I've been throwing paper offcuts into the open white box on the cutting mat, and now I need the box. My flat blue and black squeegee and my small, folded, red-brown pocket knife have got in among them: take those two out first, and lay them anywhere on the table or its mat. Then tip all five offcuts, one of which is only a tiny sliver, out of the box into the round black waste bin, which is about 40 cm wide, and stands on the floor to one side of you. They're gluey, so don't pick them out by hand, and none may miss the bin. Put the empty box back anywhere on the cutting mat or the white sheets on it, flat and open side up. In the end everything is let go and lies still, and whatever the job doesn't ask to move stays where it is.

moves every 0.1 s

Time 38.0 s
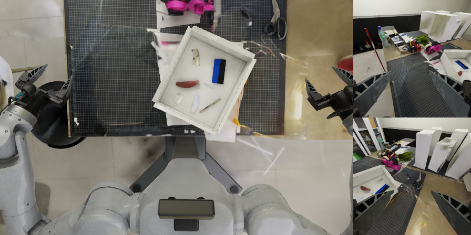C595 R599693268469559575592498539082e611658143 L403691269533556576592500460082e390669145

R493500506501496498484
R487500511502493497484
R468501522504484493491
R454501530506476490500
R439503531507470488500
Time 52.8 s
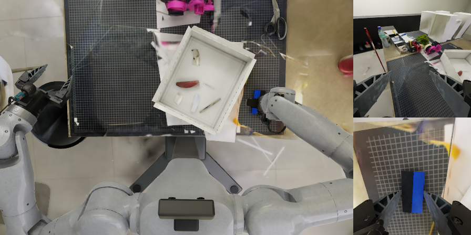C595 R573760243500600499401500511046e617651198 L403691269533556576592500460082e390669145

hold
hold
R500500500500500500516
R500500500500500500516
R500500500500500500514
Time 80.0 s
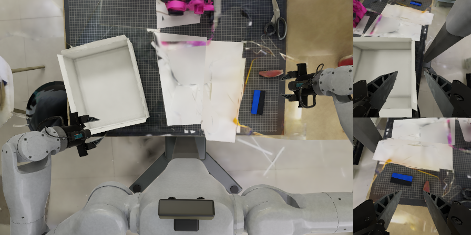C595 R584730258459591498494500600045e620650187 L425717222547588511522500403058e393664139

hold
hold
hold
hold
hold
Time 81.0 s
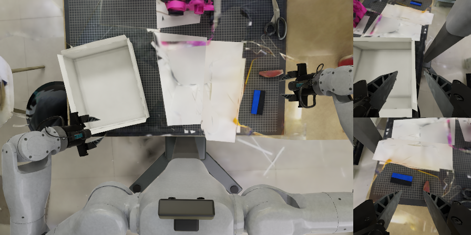C595 R584730258459591498494500600045e620650187 L425717222547588511522500403058e393664139

done
